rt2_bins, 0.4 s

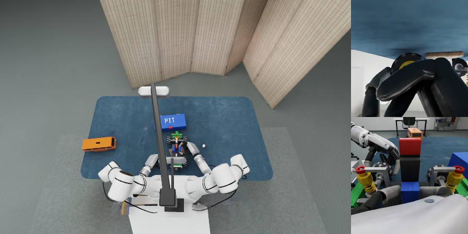R 282 -38 82, 4 94 -32, 100 -4 0, 29, tips -1 93 126, -16 119 151, -14 79 81, -30 80 71, -46 83 61. L 200 76 43, -3 -91 -41, 100 -3 0, 66, tips 3 78 137, 18 139 150, 18 80 81, 34 81 71, 54 79 71. Camera -100 -13 1288, 48 0 -88, -2 -100 -1

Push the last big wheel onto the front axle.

0 128 128 128 128 128 128 255 128 128 128 128 128 128 128 128 128 128 128 128 128 128 128 127 118 128 128 128 128 200 128 128 128 128 128 128 128 128 128 128 128 128 128 128 128
